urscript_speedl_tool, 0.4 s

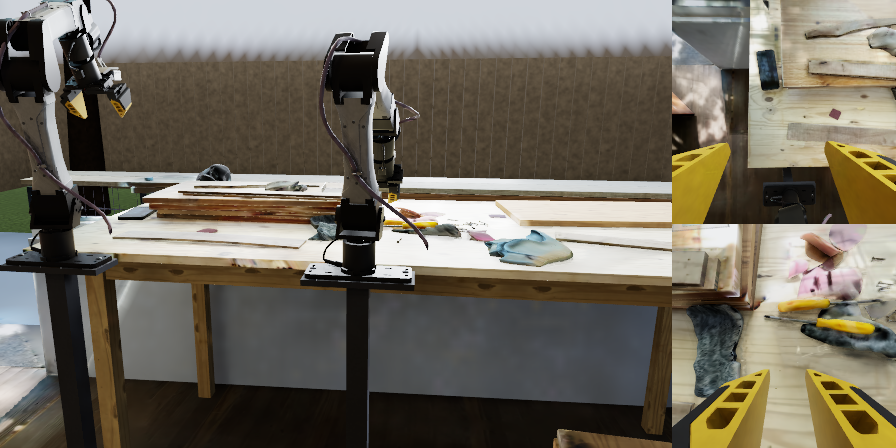R 110 226 1278, 5 83 56, 99 2 -13, 33. L -574 21 1331, 8 88 46, 99 -2 -13, 94. Camera 326, 0 22 97, 100 0 0

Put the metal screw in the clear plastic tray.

speedl(in_tool([-0.061, 0.050, 0.023, -0.12, -0.05, 0.13]), a=5) # right
rq_move(168) # right
speedl(in_tool([0.000, 0.000, 0.000, 0.00, 0.00, 0.00]), a=5) # left
rq_move(0) # left
